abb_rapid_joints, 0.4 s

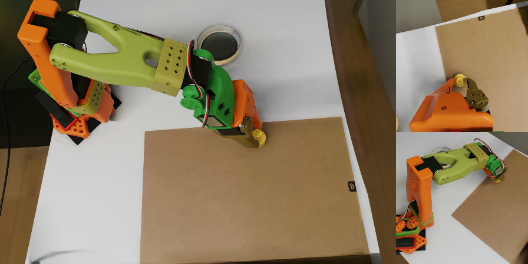R joints -33 13 12 39 -89, 142 -235 31, 23 -36 -90, -85 -53 -1, 21. Camera 5 -337 476, 18 35 -92, 69 -71 -14
MoveAbsJ [-32.7,12.9,12.1,39.3,-88.8], vmax, fine, tool0;
g_MoveTo 21.0;

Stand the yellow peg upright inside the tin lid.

g_MoveTo 0.0;
